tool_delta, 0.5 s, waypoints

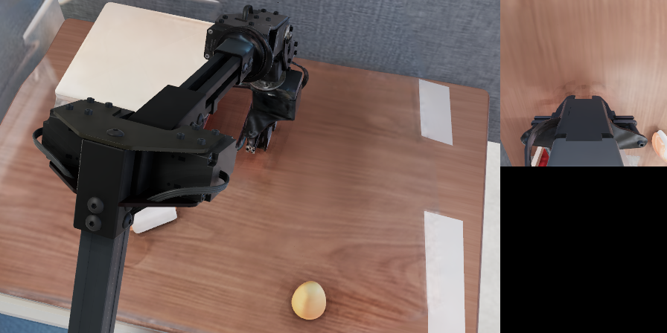R 15 585 416, 0 100 -3, -31 -3 -95, 21. Camera 612, 0 85 53, 100 0 0

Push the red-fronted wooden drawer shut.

R509499493501500499530
